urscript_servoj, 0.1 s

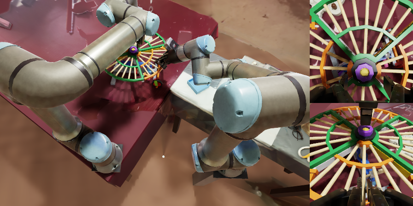R joints 98 -87 128 -161 -54 130, 465 56 198, 32 64 -70, 91 -40 5, 11. L joints 62 -86 97 -102 -87 177, 524 191 257, 4 4 -100, -40 -91 -5, 66. Camera -198 44 975, 47 3 -88, 3 -100 -1
servoj([1.7051, -1.5202, 2.2400, -2.8123, -0.9373, 2.2729]) # right
rq_move(224) # right
servoj([1.0887, -1.5075, 1.6952, -1.7798, -1.5176, 3.0869]) # left
rq_move(64) # left

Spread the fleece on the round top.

servoj([1.0875, -1.5102, 1.6784, -1.7610, -1.5175, 3.0851]) # left
rq_move(63) # left
